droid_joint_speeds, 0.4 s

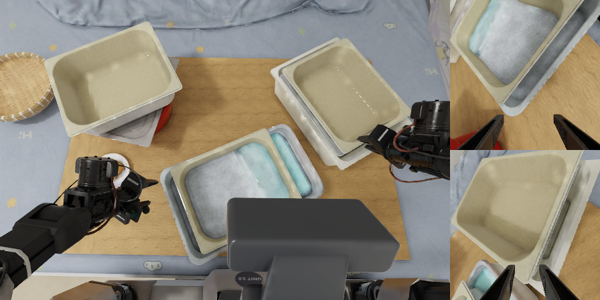R joints -2 86 -62 22 10 38, 359 -319 208, 42 15 -89, -53 -76 -38, 28. L joints -7 73 -35 14 -16 109, 239 249 167, 25 -33 -91, -84 40 -38, 54. Camera 178 52 763, 29 0 -96, -1 -100 0

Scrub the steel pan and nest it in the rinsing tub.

[0.57, 0.09, 0.09, 0.00, 0.08, -0.69, 0.64, 0.87, 0.34, -0.38, 0.24, -0.33, -0.80, 0.25]
